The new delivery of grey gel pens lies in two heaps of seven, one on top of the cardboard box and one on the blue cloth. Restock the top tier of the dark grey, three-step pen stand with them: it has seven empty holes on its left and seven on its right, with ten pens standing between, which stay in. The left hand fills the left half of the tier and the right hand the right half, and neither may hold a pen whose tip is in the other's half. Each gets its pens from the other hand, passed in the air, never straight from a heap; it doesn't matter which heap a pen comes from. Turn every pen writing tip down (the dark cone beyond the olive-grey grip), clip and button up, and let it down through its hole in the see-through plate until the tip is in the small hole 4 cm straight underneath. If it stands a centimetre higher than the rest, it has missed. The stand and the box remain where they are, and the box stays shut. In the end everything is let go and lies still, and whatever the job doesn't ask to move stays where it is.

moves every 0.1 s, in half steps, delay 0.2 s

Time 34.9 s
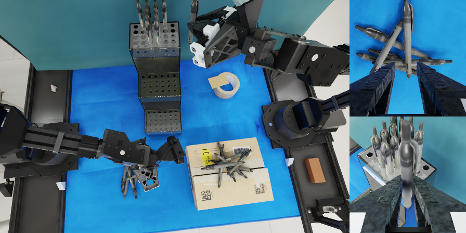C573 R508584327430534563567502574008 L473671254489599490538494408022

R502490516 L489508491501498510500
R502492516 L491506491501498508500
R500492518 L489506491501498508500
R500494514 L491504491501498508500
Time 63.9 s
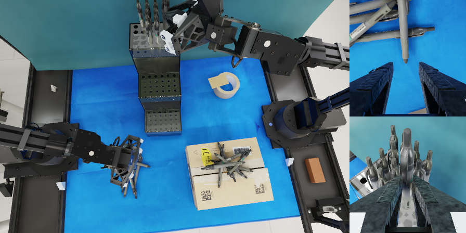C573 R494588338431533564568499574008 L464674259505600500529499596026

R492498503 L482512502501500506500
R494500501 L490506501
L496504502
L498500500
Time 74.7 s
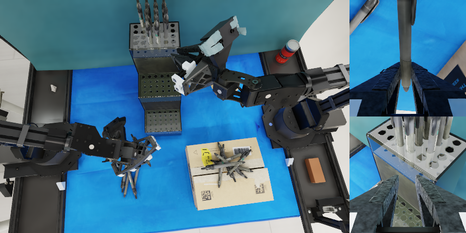C573 R499602321430529565569506572018 L476669261526596497581480554008

R496512463502498502500 L534440520513536475493
R496512461504498502500 L532438520515536476493
R498512462504498504504 L530440520517536476493
R498512462 L530438520517536476493
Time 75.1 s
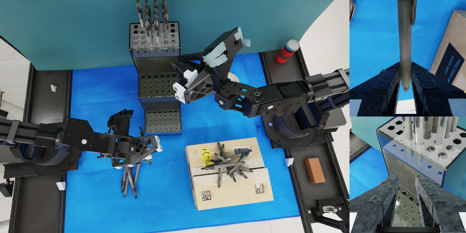C573 R500602316429527565569508571018 L479663263535594497589468531008

R498510462504498502500 L528436521519534476493
R498510462504500504500 L530436522519534474493
R500508462504500504500 L528434521521534474493
R501508460504498504500 L525434523521534474493
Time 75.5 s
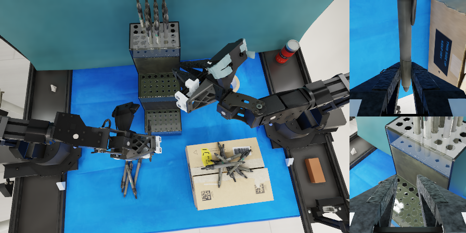C573 R500603311428524566569511571020 L481656266543590497590457506008

R500506462504498504500 L524432521523532475493
R501508460504496504500 L523434523523532475493
R502506462504498504500 L523432523525532475493
R502508462504498504500 L522432523527530477493
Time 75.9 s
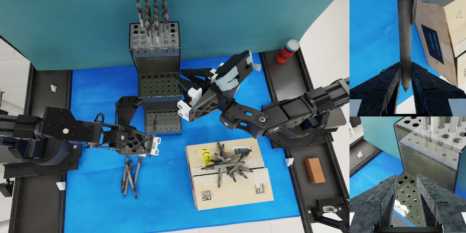C573 R501602306427521566569514571020 L483649268552585498584449480008

R502506462503498506500 L520432522527528477493
R502506462503498506500 L520430522529530475493
R503506460503496506500 L518428522529530475493
R502504462503496506500 L517430524531528475493
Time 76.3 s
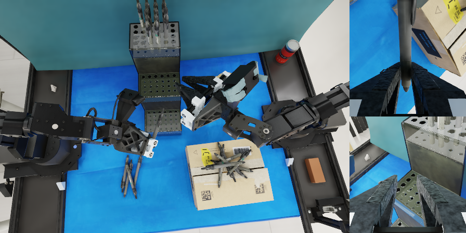C573 R502602301426517565567518572020 L484642271559580499572446456008

R504504462503496506500 L515428524531528477493
R504502462505498507500 L513428524531526477493
R505504460505498507505 L513428524533524478493
R504502462503496508505 L511426523533524476493
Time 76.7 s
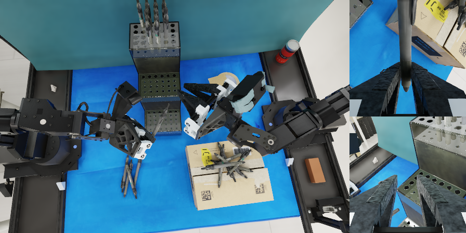C573 R503601296425513564566522572020 L484634274567575501556450434008

R507504461503496506500 L510424521535526476493
R509502461503496506500 L507426523535524476493
R506502462503496508500 L505428523535522478493
R506502462503496508500 L505426523537522478493
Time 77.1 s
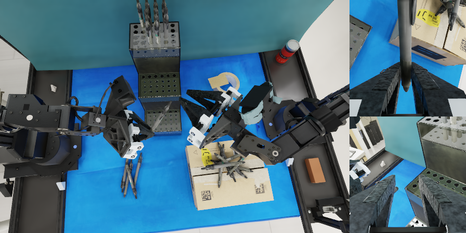C573 R505600292423510564564525573025 L484627276573569503541460418008

R506502462503496508500 L505426523537520478493
R508504463505496507500 L503424523537520478493
R508502463505494509500 L501426522539520480493
R508502463503494508500 L503426525539518480493
